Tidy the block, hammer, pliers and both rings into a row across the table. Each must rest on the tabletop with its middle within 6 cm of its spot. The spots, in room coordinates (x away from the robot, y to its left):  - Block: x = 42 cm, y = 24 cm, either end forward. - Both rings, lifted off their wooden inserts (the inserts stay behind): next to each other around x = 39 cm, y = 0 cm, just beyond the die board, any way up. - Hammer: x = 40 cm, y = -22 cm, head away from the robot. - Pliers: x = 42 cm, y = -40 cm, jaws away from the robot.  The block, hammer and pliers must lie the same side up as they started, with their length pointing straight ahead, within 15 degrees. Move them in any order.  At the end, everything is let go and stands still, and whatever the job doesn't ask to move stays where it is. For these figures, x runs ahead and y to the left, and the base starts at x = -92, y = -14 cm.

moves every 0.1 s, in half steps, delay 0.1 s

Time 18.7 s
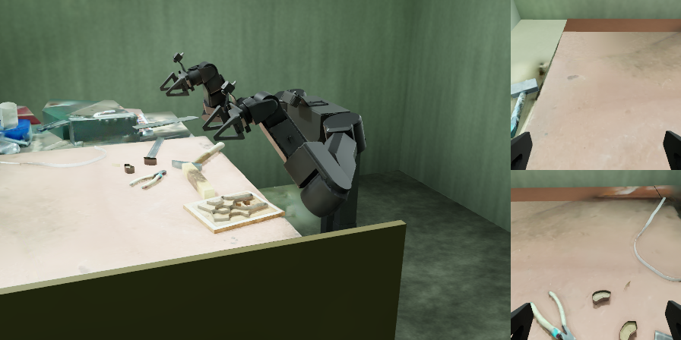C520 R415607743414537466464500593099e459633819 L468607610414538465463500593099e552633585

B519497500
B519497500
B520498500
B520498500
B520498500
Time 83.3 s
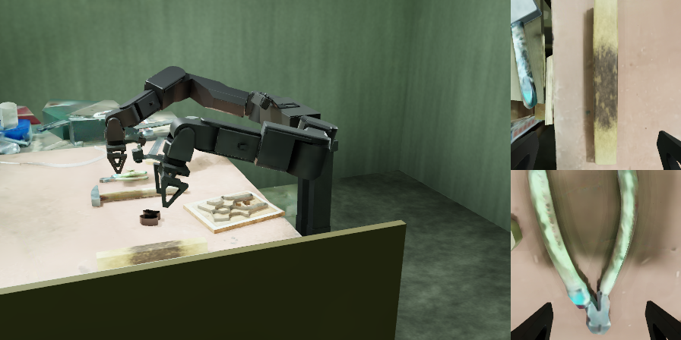C520 R378667710501600500528500404069e425594767 L443637566468594489468500595089e537603579

R494402532501500503507
R495394562500502504507
R492410579498506506508
R497432572499504504505
R500468539
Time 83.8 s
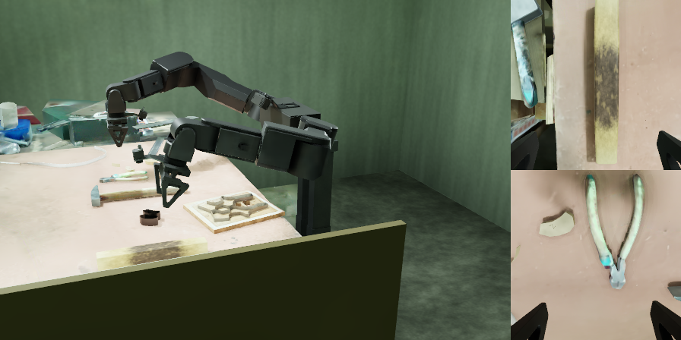C520 R378647720500600499528499404078e430584774 L443637565468594489467500595089e537603579

R500490511
hold
hold
hold
hold
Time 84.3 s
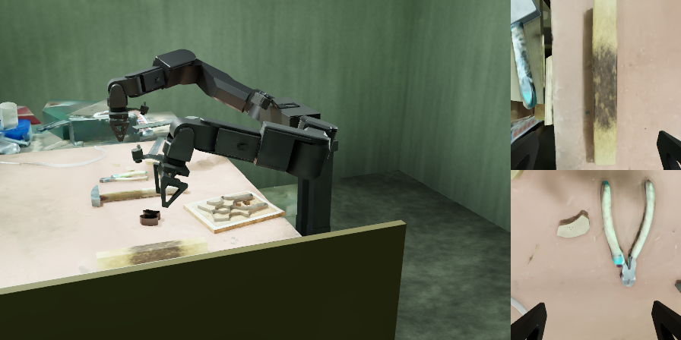C520 R378645724500600499527500404079e432582778 L443637566468594489468500595089e536603579

hold
hold
hold
hold
hold
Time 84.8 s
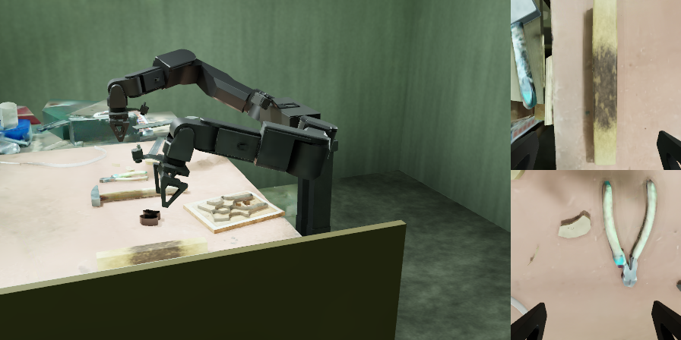C520 R378645724500600500527500404079e432582778 L443637566468594489468500595089e536603579

hold
hold
hold
hold
hold
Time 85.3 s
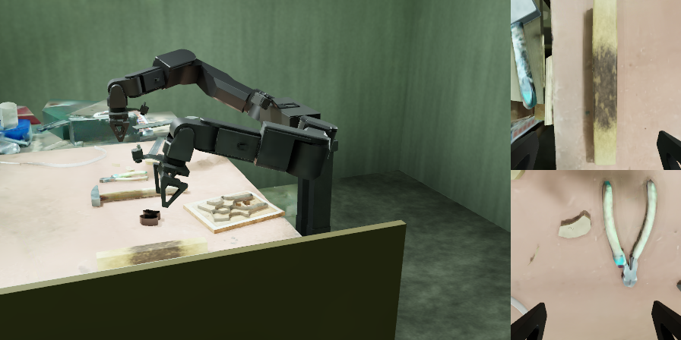C520 R378645724500600500527500404079e432582778 L443637566468594489468500595089e536603579

done
